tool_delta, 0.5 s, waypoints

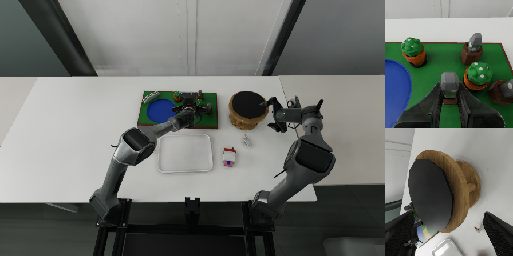R 343 753 529, -38 74 55, 43 67 -60, 99. L -9 821 629, 4 63 77, 100 -2 -3, 19. Camera 907, 0 86 52, 100 0 0

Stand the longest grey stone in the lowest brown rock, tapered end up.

R500500500500500500501 L484501514502498502488
